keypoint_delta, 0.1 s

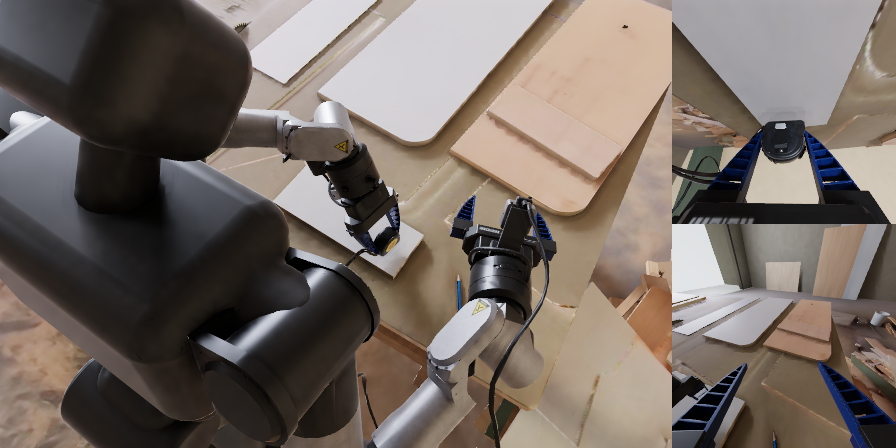R 288 728 456, 28 28 92, 96 0 -29, 102. L 98 900 493, 40 86 -32, 68 -5 73, 60. Camera 959, -1 86 51, 100 1 0

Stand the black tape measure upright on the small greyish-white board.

L501500499472502471528499530
